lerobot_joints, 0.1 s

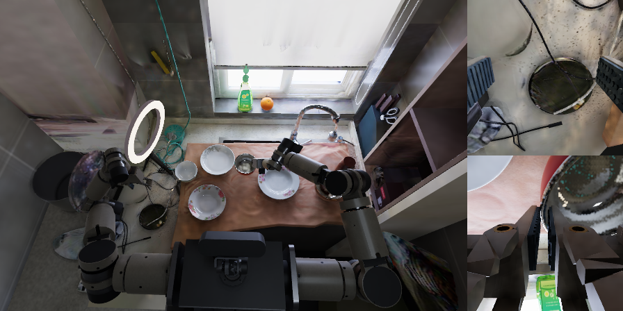R joints 14 102 126 52 -62 33 -127, 540 -94 102, 52 16 -84, -13 99 11, 6. L joints -141 -65 125 -115 -65 132 -61, 383 440 110, 0 -1 -100, -3 -100 1, 76. Camera -86 -21 1238, 50 3 -87, 3 -100 -2
{"right_j1.pos": 14.3, "right_j2.pos": 101.9, "right_j3.pos": 126.5, "right_j4.pos": 51.6, "right_j5.pos": -61.9, "right_j6.pos": 32.9, "right_j7.pos": -126.8, "right_grip.pos": 8, "left_j1.pos": -141.1, "left_j2.pos": -64.9, "left_j3.pos": 124.7, "left_j4.pos": -115.4, "left_j5.pos": -65.5, "left_j6.pos": 132.5, "left_j7.pos": -61.1, "left_grip.pos": 100}

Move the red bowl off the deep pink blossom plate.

{"right_j1.pos": 9.5, "right_j2.pos": 102.5, "right_j3.pos": 128.2, "right_j4.pos": 42.7, "right_j5.pos": -61.3, "right_j6.pos": 37.4, "right_j7.pos": -128.3, "right_grip.pos": 0, "left_j1.pos": -141.1, "left_j2.pos": -64.9, "left_j3.pos": 124.7, "left_j4.pos": -115.4, "left_j5.pos": -65.5, "left_j6.pos": 132.5, "left_j7.pos": -61.1, "left_grip.pos": 100}
